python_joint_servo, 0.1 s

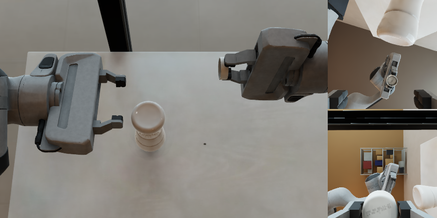R joints -29 18 22 -136 80 92 -17, 456 -94 286, 0 100 -1, 0 -1 -100, 37. L joints 12 16 -5 -143 -82 89 7, 407 94 256, 1 -100 0, 95 1 -30, 77. Camera 143 14 915, 35 0 -94, 0 -100 0
right.servo_j([-0.500, 0.317, 0.380, -2.375, 1.394, 1.614, -0.298])
right.gripper.move(0.037)
left.servo_j([0.217, 0.286, -0.083, -2.501, -1.433, 1.545, 0.130])
left.gripper.move(0.077)

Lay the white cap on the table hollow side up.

right.gripper.move(0.000)
left.servo_j([0.199, 0.284, -0.114, -2.478, -1.477, 1.568, 0.173])
left.gripper.move(0.061)
